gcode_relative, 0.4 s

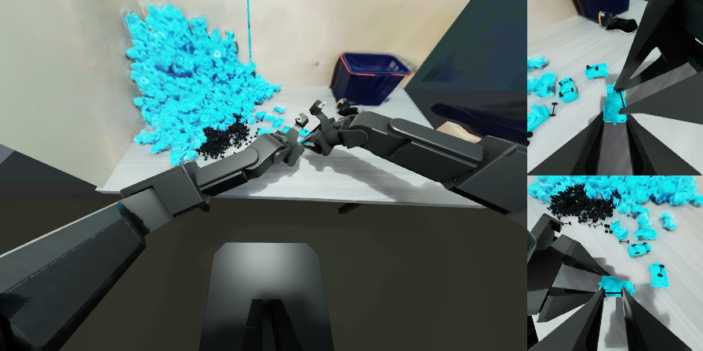R 558 -117 82, 41 56 -72, 81 -59 1, 26. L 552 -90 57, 54 -58 -61, -74 -68 -1, 30. Base. Camera 217 24 453, 49 0 -87, 1 -100 1

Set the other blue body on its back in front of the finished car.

T1 G91 G1 X7.9 Y0.8 Z-10.1 A-0.3 B0.0 C-1.4 S37.0
T2 G91 G1 X-1.0 Y0.1 Z-1.0 A0.0 B0.2 C-0.1 S24.0
